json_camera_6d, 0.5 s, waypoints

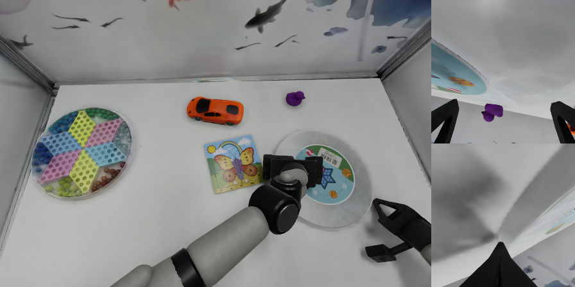R 426 156 519, -8 -37 93, -79 -54 -28, 0. L 201 47 546, 22 -26 94, -98 -3 22, 90. Camera 551, 1 -39 -92
{"right": {"position": [0.426, 0.156, 0.519], "rotation": [-0.601, 0.760, 0.248, -0.795, -0.537, -0.282], "gripper": 0.000}, "left": {"position": [0.201, 0.047, 0.546], "rotation": [0.028, 0.965, 0.262, -0.975, -0.031, 0.219], "gripper": 0.090}}

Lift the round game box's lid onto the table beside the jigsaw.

{"right": {"position": [0.438, 0.159, 0.504], "rotation": [-0.594, 0.768, 0.240, -0.801, -0.537, -0.264], "gripper": 0.000}, "left": {"position": [0.190, 0.038, 0.536], "rotation": [0.035, 0.964, 0.262, -0.976, -0.023, 0.217], "gripper": 0.089}}
